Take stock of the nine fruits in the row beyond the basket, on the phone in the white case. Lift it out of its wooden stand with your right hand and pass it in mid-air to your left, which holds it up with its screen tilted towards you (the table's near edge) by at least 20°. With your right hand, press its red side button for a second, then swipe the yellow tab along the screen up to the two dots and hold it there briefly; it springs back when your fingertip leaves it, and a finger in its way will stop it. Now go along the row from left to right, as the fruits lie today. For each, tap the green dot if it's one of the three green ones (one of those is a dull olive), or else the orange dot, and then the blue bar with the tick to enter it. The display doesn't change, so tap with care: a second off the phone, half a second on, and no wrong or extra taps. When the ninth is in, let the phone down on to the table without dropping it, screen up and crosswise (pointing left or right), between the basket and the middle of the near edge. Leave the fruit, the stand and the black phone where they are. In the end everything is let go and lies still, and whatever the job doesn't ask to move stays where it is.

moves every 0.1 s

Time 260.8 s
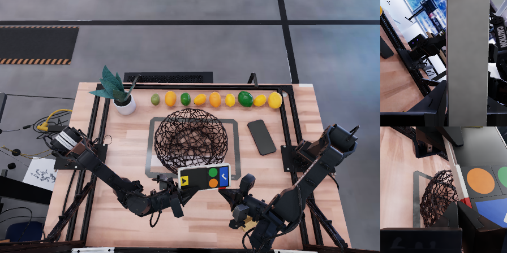C565 R520704282420534550519435574000 L504698284594499533518417448013

R500488485498497498500
R496483491497496497500 L500499502
R492481497497495497500
R488485505497495496500
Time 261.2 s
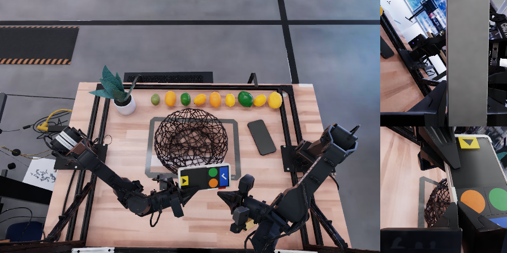C565 R517697279419539544513438578000 L504699284594499533518417448013

R486487511497495497500
R487491511497496498500
R489493508498497498500
R491494506499497498500
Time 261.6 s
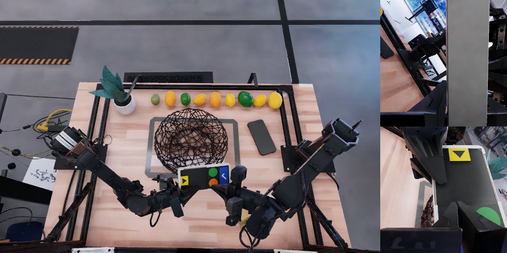C565 R513693283418543539507441580000 L504699284594499533518417448013

R493496505498497498500
R491497504499497498500
R489497503499497498500
R488495503498497499500
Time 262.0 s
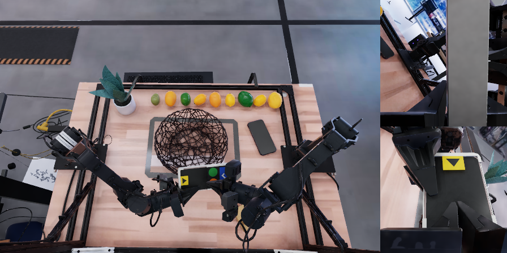C565 R509690286418545535504443582000 L504699284594499533518417448013

R491498502
R490498501499498499500
R487498500
R485499500500498498500
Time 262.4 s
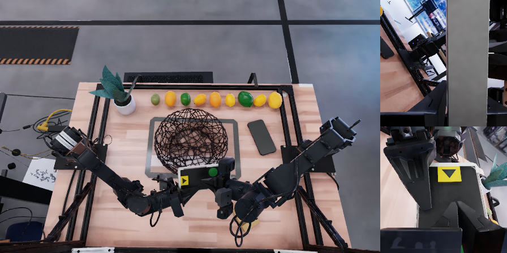C565 R504689287418546533502444583000 L504699284594499533518417448013

R489500499
R489500497499498498500
R487500497
R486500497
